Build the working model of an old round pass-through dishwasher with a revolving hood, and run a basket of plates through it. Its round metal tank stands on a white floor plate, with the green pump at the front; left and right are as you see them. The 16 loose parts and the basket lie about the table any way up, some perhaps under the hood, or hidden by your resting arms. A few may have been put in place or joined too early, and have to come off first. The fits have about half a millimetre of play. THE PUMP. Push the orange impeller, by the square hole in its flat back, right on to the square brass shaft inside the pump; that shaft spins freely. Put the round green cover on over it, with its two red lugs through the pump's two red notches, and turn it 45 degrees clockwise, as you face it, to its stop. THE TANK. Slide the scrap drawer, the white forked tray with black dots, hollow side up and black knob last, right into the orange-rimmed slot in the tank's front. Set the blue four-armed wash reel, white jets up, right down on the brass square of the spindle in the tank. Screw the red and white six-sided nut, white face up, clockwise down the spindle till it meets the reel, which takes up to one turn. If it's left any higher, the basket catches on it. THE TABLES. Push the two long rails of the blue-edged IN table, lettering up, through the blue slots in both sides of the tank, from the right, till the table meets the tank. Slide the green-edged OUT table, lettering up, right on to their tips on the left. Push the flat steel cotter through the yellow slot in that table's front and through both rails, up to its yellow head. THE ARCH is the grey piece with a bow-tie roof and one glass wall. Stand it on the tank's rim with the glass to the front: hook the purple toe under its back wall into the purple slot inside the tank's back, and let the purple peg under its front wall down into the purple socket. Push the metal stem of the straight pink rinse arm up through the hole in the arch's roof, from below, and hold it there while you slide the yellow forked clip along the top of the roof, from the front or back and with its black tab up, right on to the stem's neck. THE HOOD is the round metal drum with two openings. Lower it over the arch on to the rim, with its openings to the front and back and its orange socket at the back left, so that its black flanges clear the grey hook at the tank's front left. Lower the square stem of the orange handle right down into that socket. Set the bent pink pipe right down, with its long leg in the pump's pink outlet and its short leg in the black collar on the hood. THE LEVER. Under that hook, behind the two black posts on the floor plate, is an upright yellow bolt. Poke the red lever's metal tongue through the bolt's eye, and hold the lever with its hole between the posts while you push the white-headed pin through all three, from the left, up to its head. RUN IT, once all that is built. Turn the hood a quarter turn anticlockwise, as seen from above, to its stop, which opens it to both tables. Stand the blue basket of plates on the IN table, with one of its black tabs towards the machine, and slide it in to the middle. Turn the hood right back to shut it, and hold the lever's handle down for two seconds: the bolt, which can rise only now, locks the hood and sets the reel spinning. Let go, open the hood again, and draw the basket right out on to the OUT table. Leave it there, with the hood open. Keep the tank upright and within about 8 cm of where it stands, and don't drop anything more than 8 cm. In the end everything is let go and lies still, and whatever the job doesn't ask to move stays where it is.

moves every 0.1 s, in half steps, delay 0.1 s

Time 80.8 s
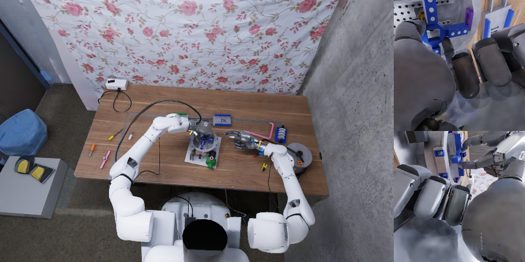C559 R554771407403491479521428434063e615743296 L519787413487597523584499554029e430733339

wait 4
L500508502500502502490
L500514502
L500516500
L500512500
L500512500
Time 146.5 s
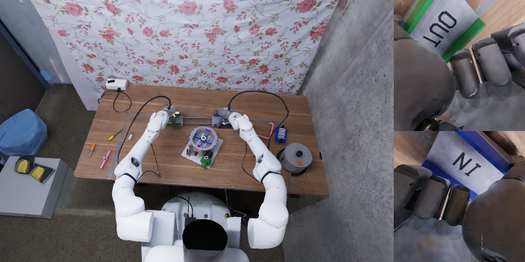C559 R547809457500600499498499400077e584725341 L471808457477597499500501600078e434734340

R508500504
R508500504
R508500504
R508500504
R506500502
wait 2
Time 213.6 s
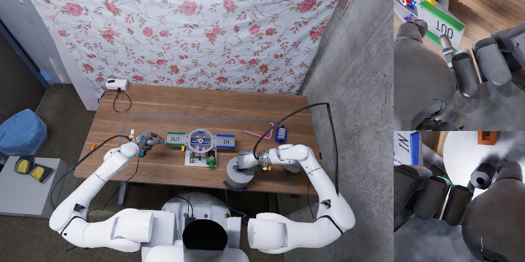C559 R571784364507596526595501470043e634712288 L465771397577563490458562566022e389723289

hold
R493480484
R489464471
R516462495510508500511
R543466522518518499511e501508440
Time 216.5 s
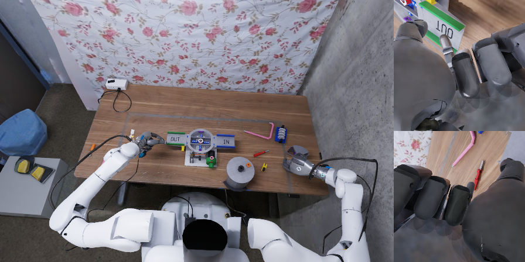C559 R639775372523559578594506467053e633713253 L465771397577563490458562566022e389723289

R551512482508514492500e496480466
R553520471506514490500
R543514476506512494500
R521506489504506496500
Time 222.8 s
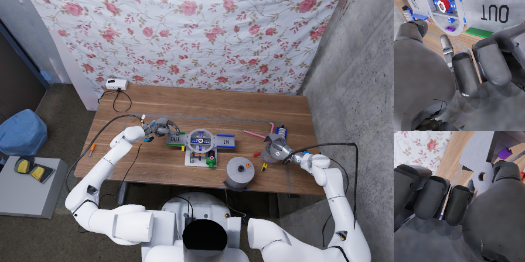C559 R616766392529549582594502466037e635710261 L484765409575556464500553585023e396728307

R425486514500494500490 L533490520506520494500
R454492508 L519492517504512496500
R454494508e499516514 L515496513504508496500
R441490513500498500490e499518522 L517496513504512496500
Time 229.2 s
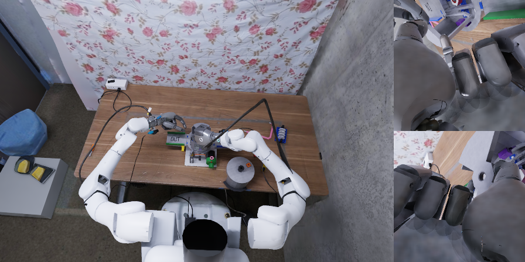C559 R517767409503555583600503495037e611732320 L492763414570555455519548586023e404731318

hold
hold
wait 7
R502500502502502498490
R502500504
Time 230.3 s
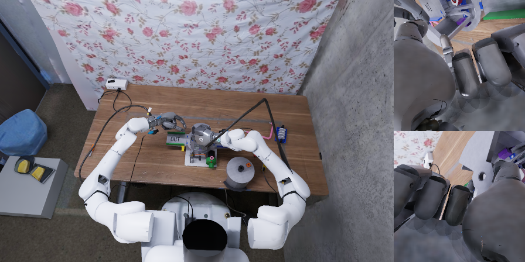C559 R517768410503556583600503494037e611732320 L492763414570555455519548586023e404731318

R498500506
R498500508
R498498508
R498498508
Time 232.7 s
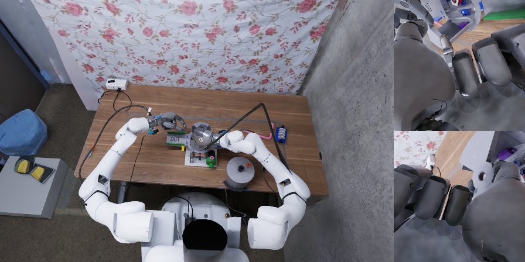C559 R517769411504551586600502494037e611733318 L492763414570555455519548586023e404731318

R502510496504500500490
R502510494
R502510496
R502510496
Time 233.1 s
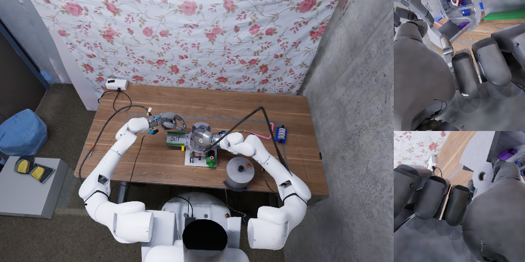C559 R517769411504549587600502494037e612733317 L492763414570555455519548586023e404731318

R502510496
R502510496
R502510496
R502510496
R502510496
R502510496
R502510496
R502510496
R502510496
R500508496
R500508496500502500522
R502508496500502500522
R502508496498500500515
R498504496
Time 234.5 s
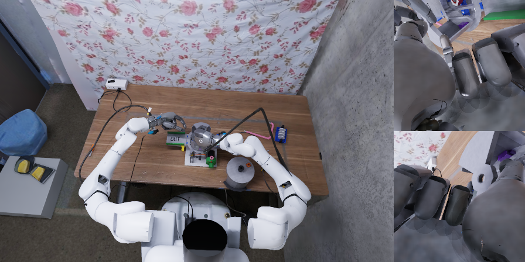C559 R517770411505548588600502493052e612734316 L492763414570555455519548586023e404731318

R498504496
R498502496
R498502496
R498502496
R498502496
R498502496
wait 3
R500482490 L474508491500490504500
R499462480 L445516481502480508500
R500464490 L457516482502486508500
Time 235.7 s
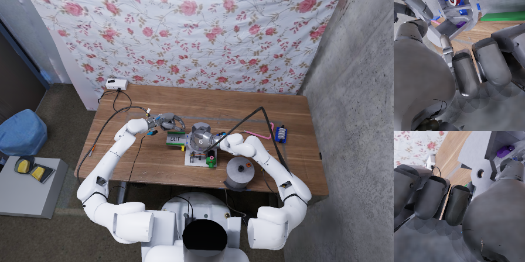C559 R517769409504550587600502494052e612733317 L488763413572556458513547587023e401730315

R502458498 L459516478502488508500
R502452494 L447516477504482508500
R500436496 L431522473502478510500
R500458500 L459516478500488508500
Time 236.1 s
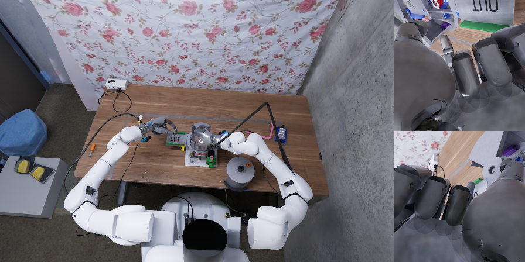C559 R517761407504550586600502494052e613731318 L478766409573561469500545589023e394726304

R498460504 L459516478502488508500
R500458500 L447516477504482508500
R498444504 L434524469502478510500
R500464506 L463516478500488508500
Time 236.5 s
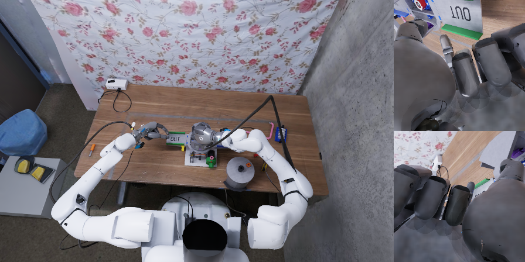C559 R517753406504550587600502494052e613729320 L467769406573565480486543589023e389720294

R500484506 L463516478500490508500e496502456
R500496502 L447516477504482508500e497508440
R500496502 L435520471502476508500
R500496502e508490500 L461514478500486506500
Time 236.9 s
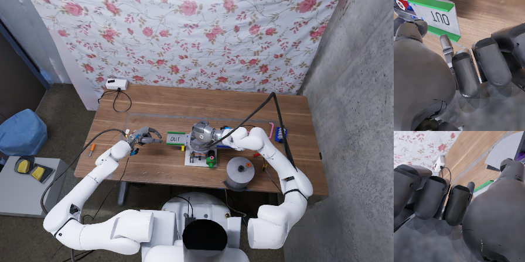C559 R517750407504549587600502494052e613727322 L457773402571570489474540588023e387718284

Re508490500 L461514480502488506500
L445516479504482508500e505516442
L435522471502478510500e509518434
L463512482500486504500
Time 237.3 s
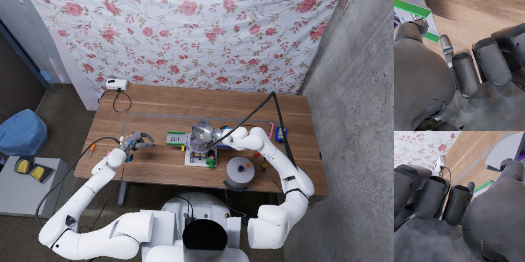C559 R517750407504549587600502494052e613726322 L447777397567574499461536585023e387718274

L463510484502486504500
L445514481504482508500
L435522471502478510500
L461514480500486506500
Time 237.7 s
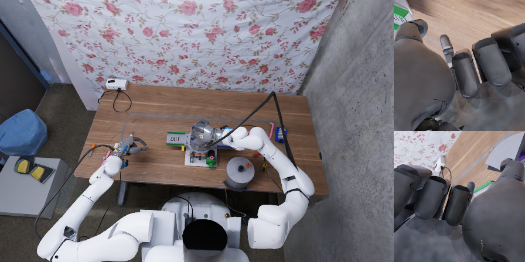C559 R517749407504549587600503494053e613726322 L437780394563577508449532580023e388720265

L463512482502486506500
L447512480504482508500
L435522471502478508500
L459514482502486506500
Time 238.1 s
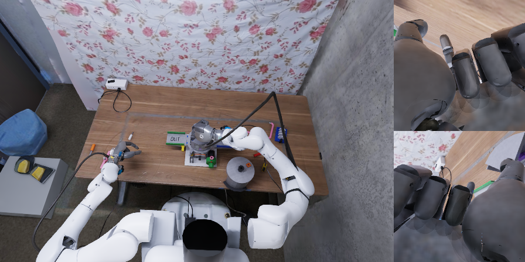C559 R517749407504549587600503494053e613726322 L427783390557580517438528574023e390720257

L461514482502486506500
L449514480502482508500
L437522471502478510500
L461512482502486506500
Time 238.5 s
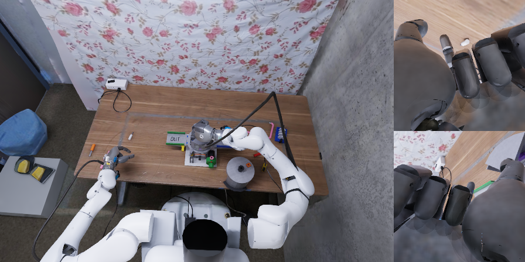C559 R517749407504549587600503494053e613726322 L416786386550583526428522566023e392721251

L463514482502486504500
L447516480504482508500
L437524473502478510500
L461518480500486506500
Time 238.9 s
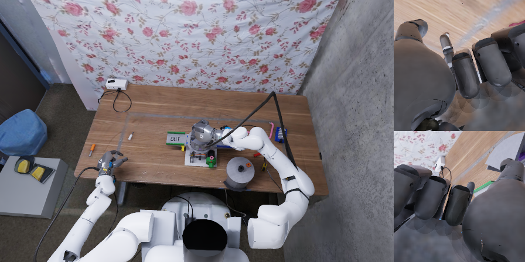C559 R517749407504549587600503494053e613726322 L406789382541585534420517557023e394722246

L461516482500486504500
L445518479502480508500
L433524473502476510500
L461518482502486504500
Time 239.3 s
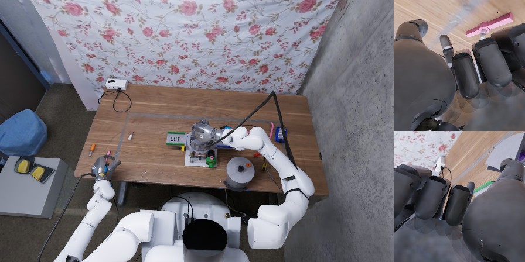C559 R517749407504549587600503494053e613726322 L396792378532586540412511547023e397724243

L461516484502486506500
L451514484502484508500
L451518480502484506500
L459512486502486506500
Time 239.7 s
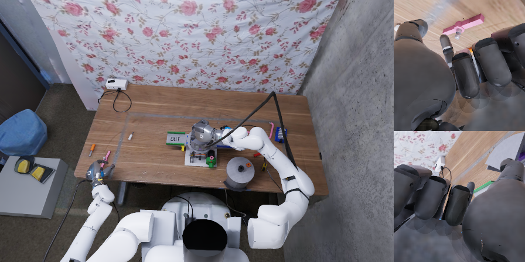C559 R517749407504549587600503494053e613726322 L388795375525587543408507538023e399726240

L478506493502492504500
L482504497502494502500
L480504495502492502500
L480504495502492504500
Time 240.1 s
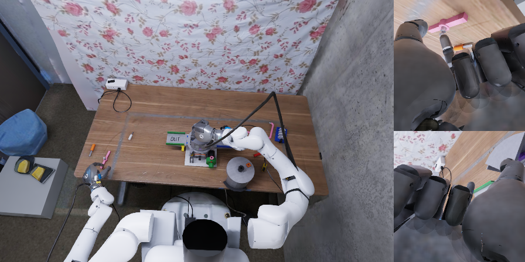C559 R517749407504549587600503494053e613726322 L382797372519587546405504532023e401728239

L484504497502494504500
L486504497
L486504497500496502500
L486502497502494502500
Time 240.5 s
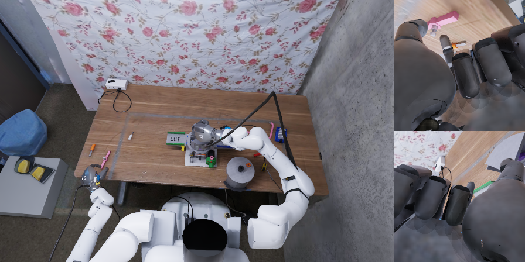C559 R517749407504549587600503494053e613726322 L378798371515587547404501528023e402729239

L486502497502494502500
L492502500
L496500502
hold
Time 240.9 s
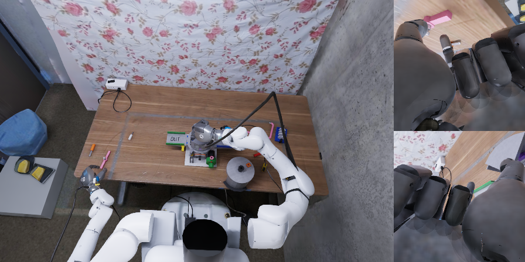C559 R517749407504549587600503494053e613726322 L376799370513587548403500525023e403730239

hold
L500498502
L500498502
L500498502
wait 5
L487520513
L471540525
L471550529
L479548529
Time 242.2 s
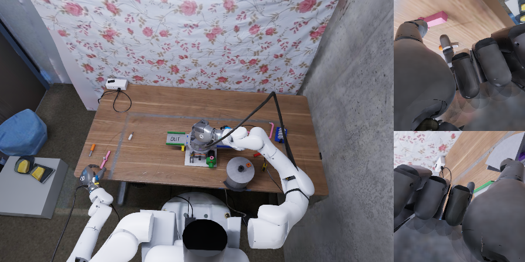C559 R517749407504549587600503494053e613726322 L373804373512586549403500525023e403733243

L493540522
L501532518
L503518512
L502506506
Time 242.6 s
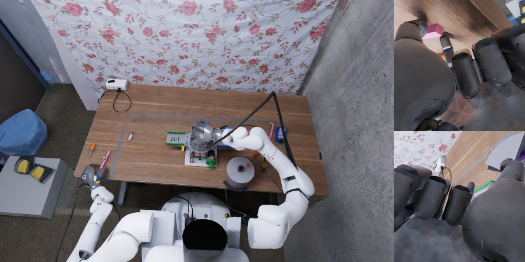C559 R517749407504549587600503494053e613726322 L371811377512587549403500525023e403737248

L502504500500500500476
L500504498498500500476
L500504496498500500493
L500504496498500500493
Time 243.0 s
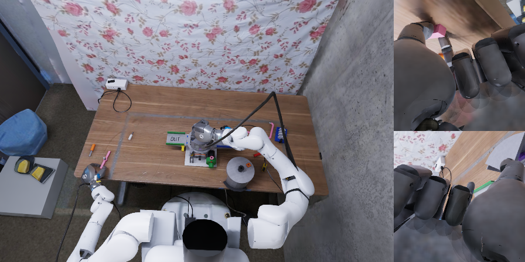C559 R517749407504549587600503494053e613726322 L371811378512586549403500525010e403737249

L500504496498500500493
L500484496
L500466496
L500446500
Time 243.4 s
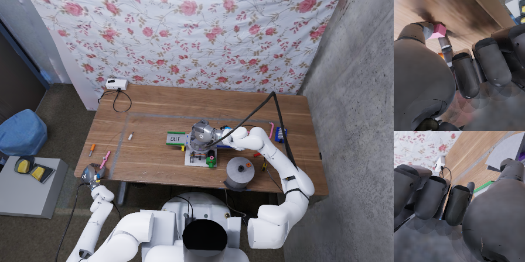C559 R517749407504549587600503494053e613726322 L371809377512587548403500524010e403737248

L500438500
L498460500
L498484500
L502502496
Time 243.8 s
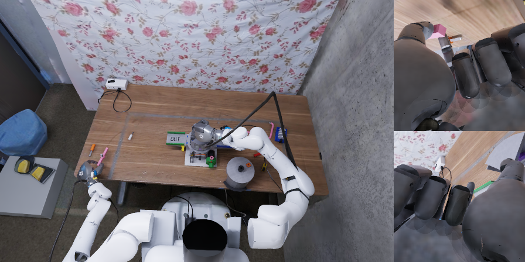C559 R517749407504549587600503494053e613726322 L371800378512587549403500524010e401733246

hold
hold
hold
R521514485500502502470
R543526470500504504470
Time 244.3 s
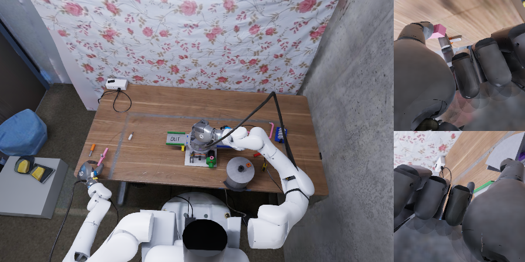C559 R517749406504549587600503494044e614726320 L371800378512587548403500525010e401733246

R554538459498506504490
R552536455498506504500
R552536457498506504500
R552536457498506504500
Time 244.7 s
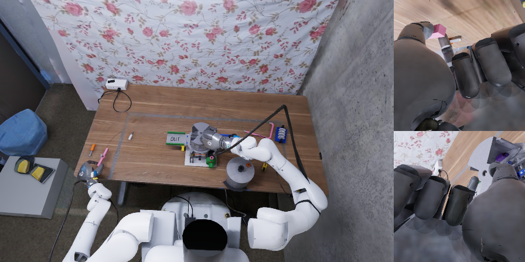C559 R528755399506549587599506490023e623725306 L371800377512587548403500525010e401733246

R554536457498508504500
R552536457498506504500
R552536457498506504500
R556536459496506504500
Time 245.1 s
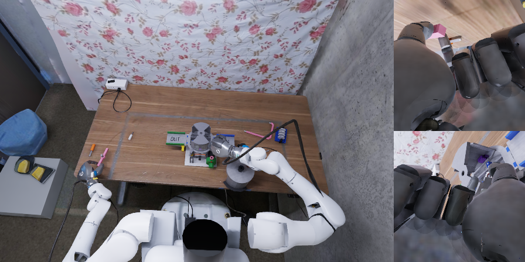C559 R539761392508549587598509485023e631720290 L371800377512587548403500525010e401733246

R556536459496506502500e512482421
R560532465494504502500e500510424
R567528469492506502500
R573524477494506500500
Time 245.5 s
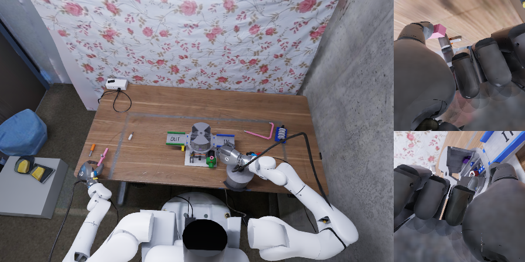C559 R549767384509552585598511482023e634716276 L371800377512587548403500525010e401733246

R571522477492504500500e489526440
R575522478490506500500e488526449
R575516484490506500500
R577518482490504498500
